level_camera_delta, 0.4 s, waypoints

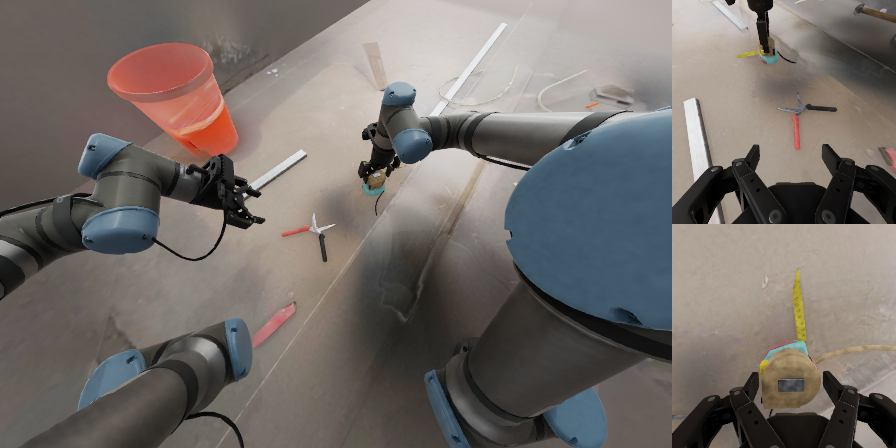R 149 596 472, 0 100 0, 95 0 32, 87. L -220 490 283, 55 82 16, 28 0 -96, 87. Camera 620, -1 90 43, 100 1 0

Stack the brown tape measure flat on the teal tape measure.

R502463499500500500499 L500500500500500500501
